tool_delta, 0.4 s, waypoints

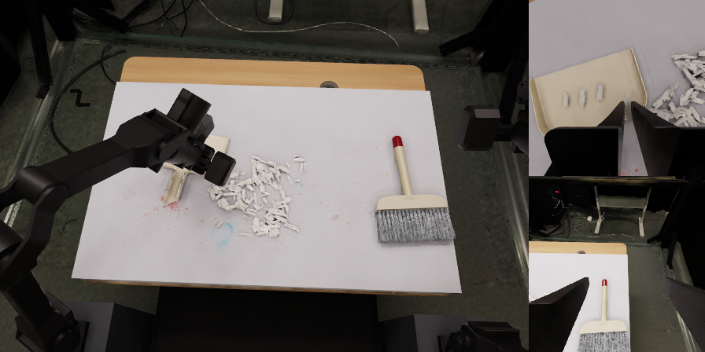R 378 521 338, 1 63 78, 100 -1 -1, 86. L -134 759 380, 18 92 34, 87 1 -49, 6. Camera 814, 0 91 40, 100 0 0

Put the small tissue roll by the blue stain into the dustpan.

R500500500500500500500 L508489542498500505494
